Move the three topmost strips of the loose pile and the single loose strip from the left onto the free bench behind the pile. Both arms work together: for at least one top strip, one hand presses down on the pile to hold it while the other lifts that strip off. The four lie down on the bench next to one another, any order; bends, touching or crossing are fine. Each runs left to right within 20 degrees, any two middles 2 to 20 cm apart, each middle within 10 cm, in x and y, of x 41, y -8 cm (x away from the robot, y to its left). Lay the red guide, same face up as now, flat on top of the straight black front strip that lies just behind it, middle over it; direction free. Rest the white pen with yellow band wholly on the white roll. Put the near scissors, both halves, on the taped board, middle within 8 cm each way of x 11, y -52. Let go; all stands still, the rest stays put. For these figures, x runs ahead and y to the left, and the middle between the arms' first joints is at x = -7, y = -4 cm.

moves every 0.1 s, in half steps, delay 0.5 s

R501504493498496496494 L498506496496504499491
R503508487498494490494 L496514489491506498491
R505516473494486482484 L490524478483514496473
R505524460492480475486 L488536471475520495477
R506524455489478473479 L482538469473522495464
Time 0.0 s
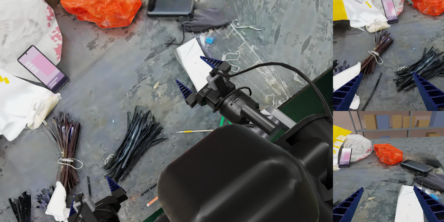C580 R516753326431526567570504571104e609704235 L446756239461559571587498549103e505691136

R505524454489478473486 L483540467473522495475
R505522457492476472479 L482540466473522495463
R503522456492476472485 L483542465471522494475
R503522456492478472478 L482542466471522494483
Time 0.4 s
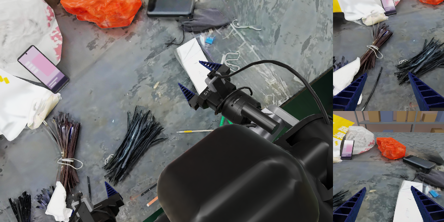C580 R517757321429537560564498577087e613702239 L445762235470569566591500541075e495691134

R503522456489478473485 L482542469473524495495
R503524456489476473479 L485546469473524495500
R504522459492476472485 L486550467474522494500
R503524456492476472483 L490556478481514494500
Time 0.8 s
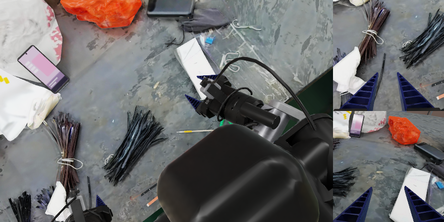C580 R519763312431557545549492587060e620698249 L443771227484582554597501526028e476690133

R503524456491476474490 L492562485488508498500
R505524457491478474494 L500548494494504498500
R505524457492478472500 L501532498
R503524456491476471500 L500514503
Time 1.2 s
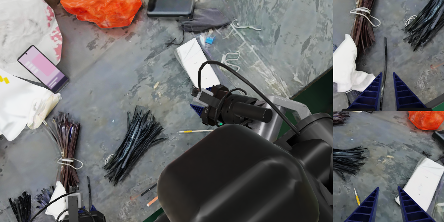C580 R521768303439573529533491594033e621697260 L441780221496592539600500509024e462691136

R501524456489476473500 L501504498
R502530460491478474500 L500500503
R504532464492480475500
R502522476494488485500
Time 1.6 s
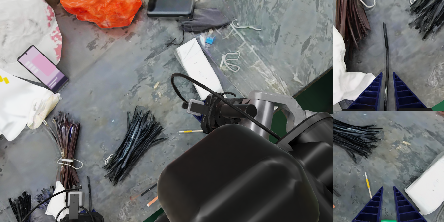C580 R523774293452586515516492598023e616700270 L439790219499594534600499506024e457693140

R499522489498494493500
R502526491500496494500
R501526493498496496500
R500522494
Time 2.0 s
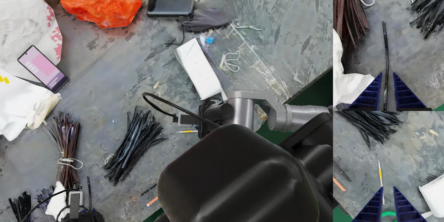C580 R524780285469595502499498600023e608705276 L439790219499594534600499506024e458694141

R503518497498498496500
R501512496
R498510499
R500512500
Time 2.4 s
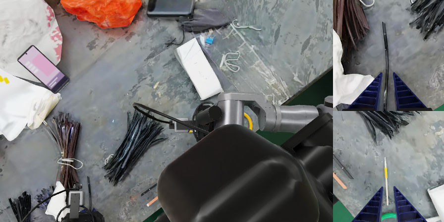C580 R524784283472596499495499600023e604707277 L440790219499594534600499506024e458694141

R500512500
R500512500
R501508498
R501504498
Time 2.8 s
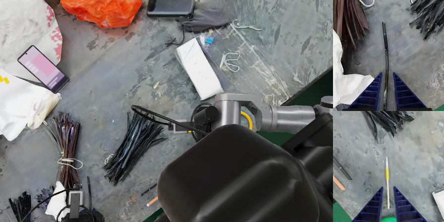C580 R524787282474597498494500600023e603708277 L440790219499594534600499506024e458694141

hold
hold
hold
R501506498 L500502497
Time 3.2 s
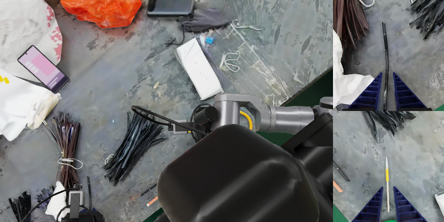C580 R524789282474597498494500600023e602708277 L440790219499594534600499506024e458694141

R501510498 L501506496
R503512497 L502508494
R503512497 L502510494
R501508498500500500477 L501506496499500502476
R503504500500500500477 L501502496499500502476
R501500498500500500490 L501500498500498500489
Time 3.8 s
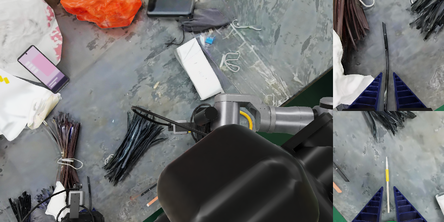C580 R524790282474597498494500600023e602708277 L439791219499594534600499506024e458694141

R501500498 L503500497501498498495
L501500498501500498495
L498500496498500499495
L497500497
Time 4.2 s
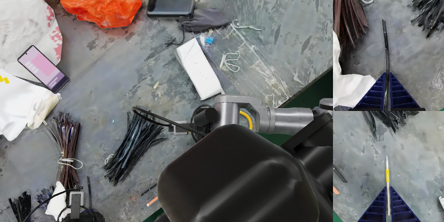C580 R524792282474597498494500600004e602708276 L439792218498594534600500505005e458694141

hold
R500490500 L498486499
R500480500 L498474499
R497458503 L502448501
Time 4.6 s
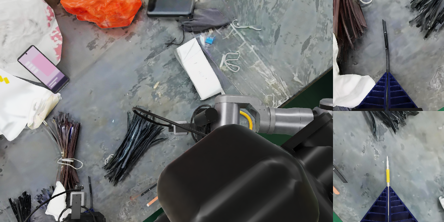C580 R524792282474597498494500600004e602708276 L440792218499594534600499505005e458694141

R498440506 L502430501
R495448506 L500440503
R495464506 L500460503
R498482506 L504480501
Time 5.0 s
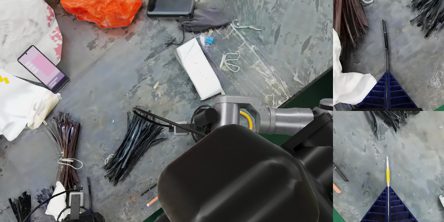C580 R525790281475597498494501600004e603708276 L439789218499594534600499506005e458692140

R496492505 L502492501
R496498505
R497498503
R497498503
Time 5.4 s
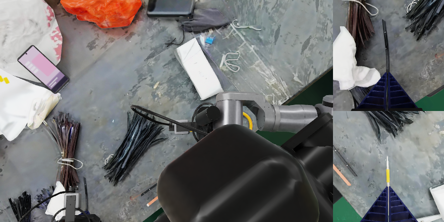C580 R525781281475597498494501600004e603707278 L439778218499594534600499506005e456688137

R497498503
R497498503
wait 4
R501500511500506500496 L506500521502506501495
R502498523500514500496 L510502537502512501495
R503500534500520500496 L516504561502520501495
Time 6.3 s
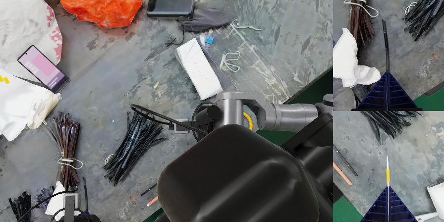C580 R525780282474597498494500600004e603707278 L440777218499594534600499506005e455688138

R504500535500524500496 L517504570502522501495
R505500538500524500496 L519502576502524501495
R502502525498516499496 L514504551502516501495
R504502527498518499496 L514502551502516501495
R503498534500522500496 L519506561500520500495
R503498539501524498496 L521502578502524501495
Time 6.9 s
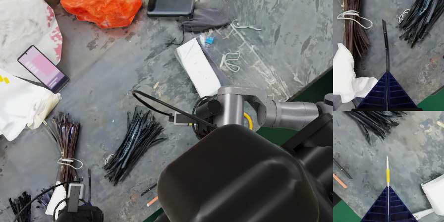C580 R525779288474596502508500600004e603707278 L442778228502594534600501494005e451693144

R502500525500516500496 L516502553502518501495
R499500528500518500496 L516502553502516501495
R503500534498522499496 L518506562500520500495
R502500541500524500496 L522502576502524501495
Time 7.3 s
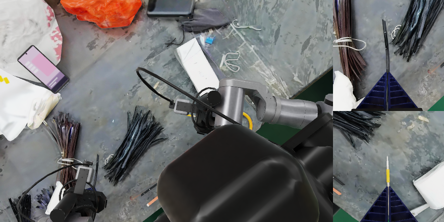C580 R525779294474596505520500598004e602708278 L444778238505594534598501482005e448698152

R504500529500518500496 L513504553502516501495
R502500528500518500496 L516504553500518500495
R503500534500522500496 L518504562500522500495
R503500539500524500496 L520502575502524501495
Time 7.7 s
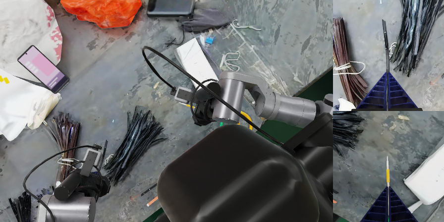C580 R525778301476597509536500593004e601708278 L448779252509594533594502466005e444703165

R502500528501518498496 L514504551502516501495
R501500530500518500496 L514502551502516501495
R501500533498522499496 L518504562499520502495
R503498539498524499496 L520502575502524501495
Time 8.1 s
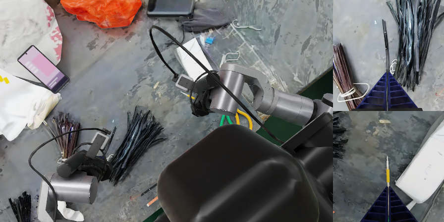C580 R526778308477596513549500587004e599709278 L451779264514594532588503453005e442705177

R499498528500516500496 L514504551502516501495
R502500528500518500496 L513504550499516502495
R503500534500522500496 L519504564499522502495
R503500539500524500496e486496520 L520502575502522501495
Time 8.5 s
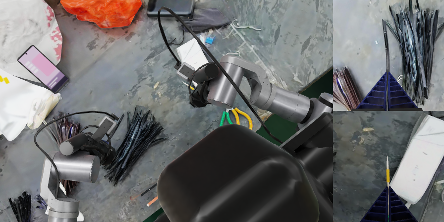C580 R526778315480597516562500579004e596710279 L454780276517594531581504442005e441706190

R502500528500518500496e492494519 L513504550502516501495
R504500535501520498496 L511510543502514501495
R502500541498526499496 L513518543499514502495
R502498541500524500496 L515518541499512502495
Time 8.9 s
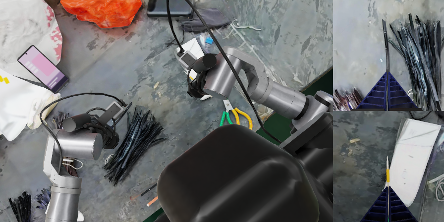C580 R526777321482597519573500569004e593711281 L457780288520594528572505430005e443705203

R502508528500516500496 L505522522500508500495
R501516517498512499496 L502526507e497488516
R501516514500510500496 L502526501e491488511
R501512511500508500496 L497520500
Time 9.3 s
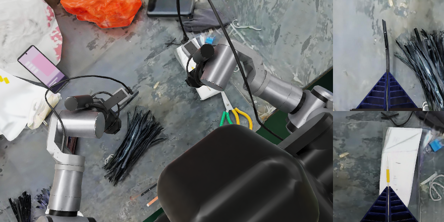C580 R527777329485597521583500556004e590710284 L460782298523594526563506423005e445703215

R502512507 L498516499
R499506504 L502508501
R502508501 L504506501
R500512500e503496505 L503508503e492490506
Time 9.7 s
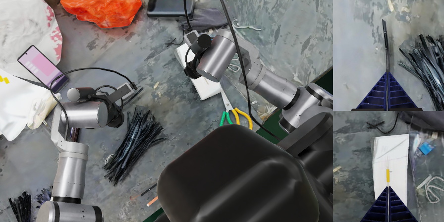C580 R527778333487597523588500548004e587711285 L461786301524593526561506421005e447701221

R501514498e505496504 L504510501e491488508
R503514500 L493512499
R501512498 L497510500
R501506498 L503504503
